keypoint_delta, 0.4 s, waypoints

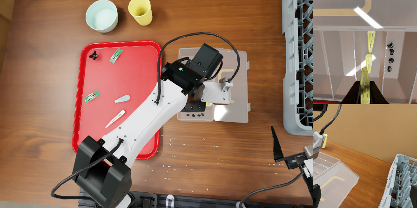R 201 663 77, -29 2 96, 93 -22 29, 94. L -28 767 175, 6 99 8, -3 9 -100, 12. Camera 869, -18 96 20, 98 18 0

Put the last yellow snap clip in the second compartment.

R500500500500499500500500500 L503523506490499493490502484
